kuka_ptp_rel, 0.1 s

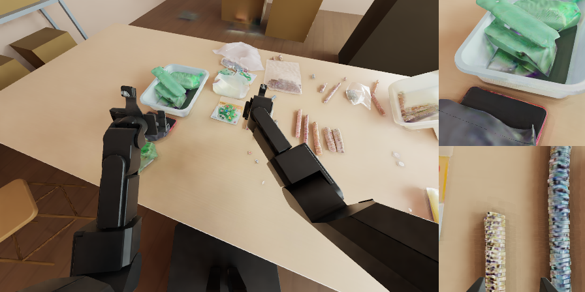R joints -29 1 27 -71 -8 -41 69, 659 -135 64, 49 -13 -86, -28 -96 -1, 32. L joints 1 -10 2 114 3 1 -51, 561 265 196, 91 8 -41, 4 -99 -12, 99. Torso joints 60. Base. Camera 218 25 562, 50 0 -86, -1 -100 0

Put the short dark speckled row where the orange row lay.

R: PTP_REL {A1 -0.20, A2 -0.29, A3 0.00, A4 1.15, A5 -0.20, A6 0.00, A7 -0.55}
R: GRIP(33.6)
